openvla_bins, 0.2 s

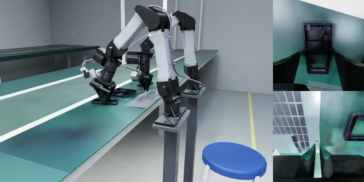R 56 -7 1326, -2 99 10, -91 -6 41, 9. L -152 41 1131, -40 86 30, 17 -25 95, 79. Camera 348, 0 -97 -26

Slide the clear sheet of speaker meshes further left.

128 128 128 128 128 129 65 128 128 128 128 128 128 234
